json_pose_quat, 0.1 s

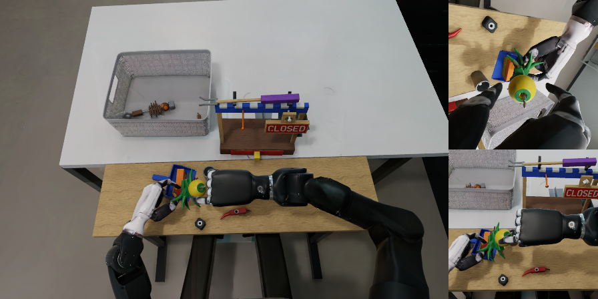R 360 52 195, 20 62 -76, -21 78 59, 54, tips 2 80 169, 2 149 186, -10 96 122, -27 101 119, -48 106 117. L 412 134 94, 32 -81 -49, 93 17 33, 15, tips -4 107 162, -3 144 171, 7 109 114, 24 112 115, 42 111 114. Camera 146 -12 862, 45 2 -89, -4 -100 -4
{"right": {"position": [0.360, 0.052, 0.195], "rotation": [0.128, -0.066, 0.936, 0.322], "gripper": 0.054, "thumb": [0.002, 0.080, 0.169], "index": [0.002, 0.149, 0.186], "middle": [-0.010, 0.096, 0.122], "ring": [-0.027, 0.101, 0.119], "little": [-0.048, 0.106, 0.117]}, "left": {"position": [0.412, 0.134, 0.094], "rotation": [0.464, 0.613, 0.609, -0.196], "gripper": 0.015, "thumb": [-0.004, 0.107, 0.162], "index": [-0.003, 0.144, 0.171], "middle": [0.007, 0.109, 0.114], "ring": [0.024, 0.112, 0.115], "little": [0.042, 0.111, 0.114]}}

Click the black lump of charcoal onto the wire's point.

{"right": {"position": [0.356, 0.053, 0.185], "rotation": [0.190, -0.120, 0.928, 0.297], "gripper": 0.051}, "left": {"position": [0.413, 0.132, 0.096], "rotation": [0.465, 0.616, 0.605, -0.196], "gripper": 0.000}}
